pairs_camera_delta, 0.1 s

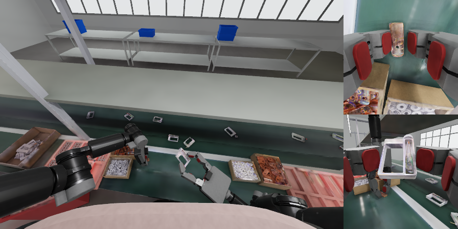R 66 248 658, -78 -56 29, 61 -55 57, 32. L -199 351 875, 1 67 74, 17 73 -66, 33. Base. Camera 886, 1 -69 -73

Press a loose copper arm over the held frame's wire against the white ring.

R: position x=-1 y=+3 z=+0 rotation rx=-0.2 ry=+0.3 rz=-0.4 grip=-9 | L: position x=+0 y=+2 z=-2 rotation rx=-0.1 ry=-0.1 rz=+0.0 grip=+1 | base forward=+0 left=+0 turn_left=+0.0
